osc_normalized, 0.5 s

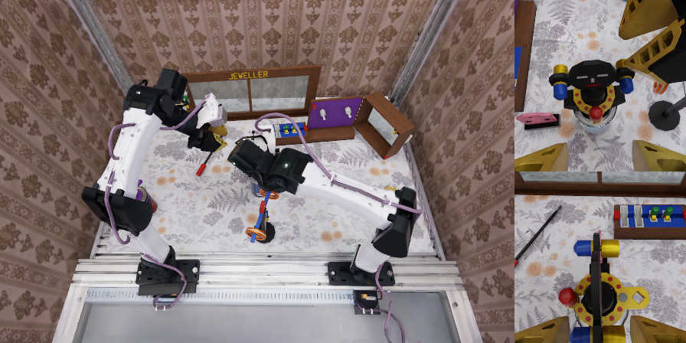R 266 -2 286, 76 11 -64, 13 -99 -2, 33. L 295 105 329, 3 -75 -66, -100 -6 2, 35. Camera -172 -22 947, 50 4 -86, 2 -100 -4

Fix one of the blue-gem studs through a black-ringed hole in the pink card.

[0.000, 0.000, 0.003, 0.000, 0.000, 0.000, 0.28, -0.002, 0.001, -0.002, -0.003, 0.002, -0.002, 0.27]
